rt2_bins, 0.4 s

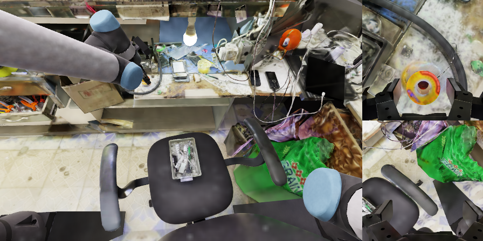R 325 -474 314, -3 -1 -100, -64 -76 2, 85. L 606 167 38, 16 -26 -95, -84 -54 0, 56. Camera 53 38 561, 51 -5 -86, -5 -100 3

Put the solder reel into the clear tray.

0 128 128 128 128 128 128 0 128 128 128 128 128 128 206
